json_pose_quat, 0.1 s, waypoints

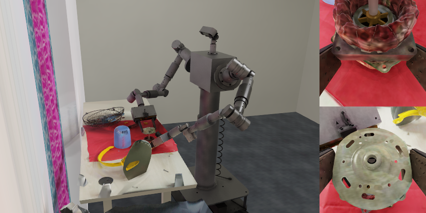R 441 112 132, 0 83 -56, 100 -1 -1, 77. L 421 151 38, 39 -67 -64, -87 -50 -1, 71. Camera 940 1674 876, -32 -88 -34, -94 34 0
{"right": {"position": [0.441, 0.112, 0.132], "rotation": [0.334, -0.627, -0.620, -0.333], "gripper": 0.077}, "left": {"position": [0.421, 0.151, 0.038], "rotation": [0.211, 0.783, -0.454, 0.370], "gripper": 0.071}}

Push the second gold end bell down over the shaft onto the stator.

{"right": {"position": [0.442, 0.118, 0.127], "rotation": [0.332, -0.626, -0.622, -0.332], "gripper": 0.036}, "left": {"position": [0.418, 0.151, 0.036], "rotation": [0.213, 0.782, -0.455, 0.370], "gripper": 0.031}}
